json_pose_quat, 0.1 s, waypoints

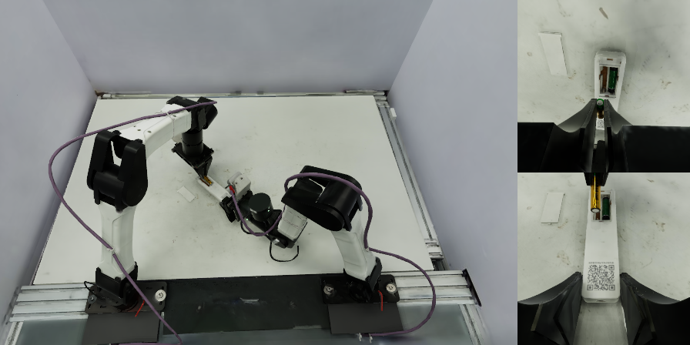R 281 50 18, 68 69 -24, 71 -70 0, 36. L 350 128 68, 3 15 -99, 73 -68 -8, 9. Camera -185 -26 867, 55 -2 -83, -4 -100 1
{"right": {"position": [0.281, 0.050, 0.018], "rotation": [0.237, -0.725, -0.304, -0.571], "gripper": 0.036}, "left": {"position": [0.350, 0.128, 0.068], "rotation": [0.062, -0.914, -0.398, -0.041], "gripper": 0.009}}

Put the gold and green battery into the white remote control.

{"right": {"position": [0.282, 0.051, 0.018], "rotation": [0.238, -0.724, -0.303, -0.572], "gripper": 0.000}, "left": {"position": [0.365, 0.140, 0.072], "rotation": [0.043, -0.916, -0.388, -0.096], "gripper": 0.000}}
